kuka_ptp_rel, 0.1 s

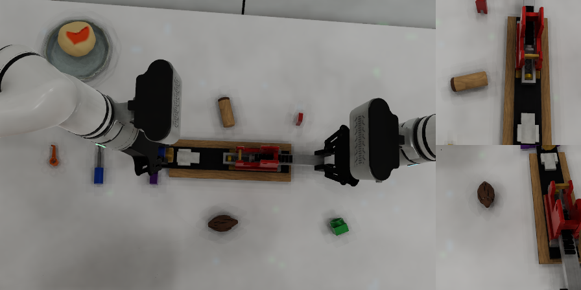R joints 49 80 21 59 127 -43 90, 328 -138 34, -1 50 -87, 100 1 0, 16. L joints -49 -87 -40 -72 -87 57 231, 324 116 49, 1 -27 -96, -100 -1 0, 18. Camera 159 19 910, 21 1 -98, 5 -100 0

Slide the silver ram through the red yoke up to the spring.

R: PTP_REL {A1 0.24, A2 0.15, A3 -0.18, A4 0.19, A5 -0.13, A6 0.28, A7 0.46}
R: GRIP(1.1)
L: GRIP(8.6)
